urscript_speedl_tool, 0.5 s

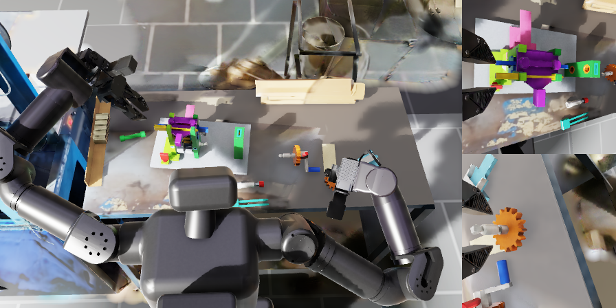R 357 1188 638, 15 86 48, -95 -1 32, 39. L -283 1017 774, 50 86 -5, -9 0 -100, 31. Camera 1276, 0 85 52, 100 0 0

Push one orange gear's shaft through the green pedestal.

speedl(in_tool([-0.002, -0.001, 0.033, 0.00, 0.00, 0.00]), a=5) # right
rq_move(158) # right
speedl(in_tool([0.000, 0.000, 0.000, 0.00, 0.00, 0.00]), a=5) # left
rq_move(175) # left
